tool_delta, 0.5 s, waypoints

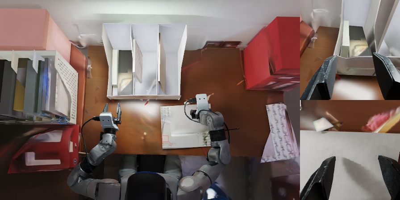R 230 1145 163, -2 95 30, 100 0 8, 57. L -161 1023 170, 4 25 97, 99 -11 -1, 45. Camera 1176, 0 98 19, 100 0 0

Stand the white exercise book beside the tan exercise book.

R513500494500507501501 L500500500501500501499
